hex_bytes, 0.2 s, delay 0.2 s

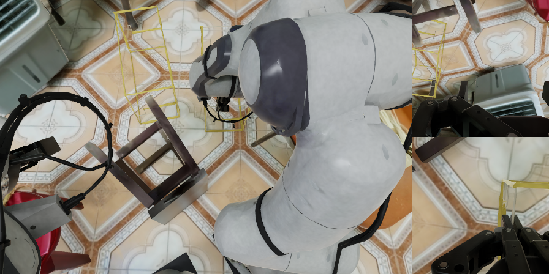R 48 842 453, -14 99 -10, -8 9 99, 5. L -325 451 139, -26 86 43, -88 -2 -48, 88. Camera 1058, 0 93 37, 100 0 0

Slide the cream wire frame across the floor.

80F7BE8188127FD7B4FFF800800800800800800000
